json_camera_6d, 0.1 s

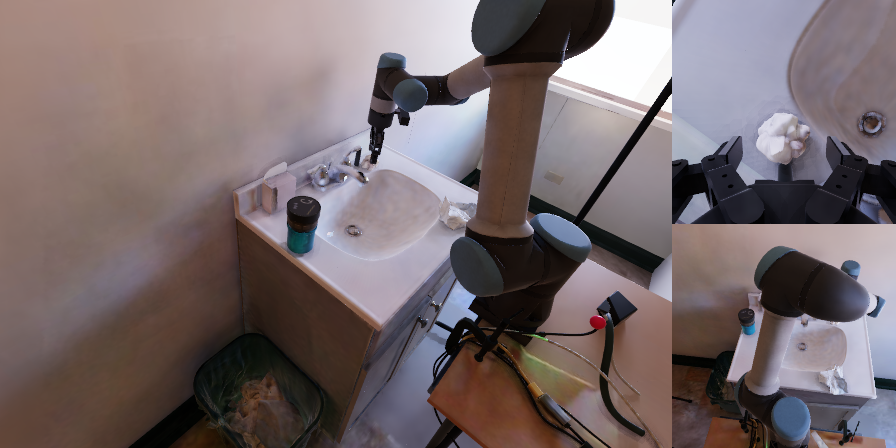R 119 -225 1162, -12 75 65, -3 66 -75, 75. Camera 626, 12 -75 -65
{"arm": {"position": [0.119, -0.225, 1.162], "rotation": [0.992, 0.108, 0.058, -0.027, 0.655, -0.755], "gripper": 0.075}}

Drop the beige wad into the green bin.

{"arm": {"position": [0.116, -0.211, 1.174], "rotation": [0.992, 0.107, 0.060, -0.025, 0.656, -0.754], "gripper": 0.075}}
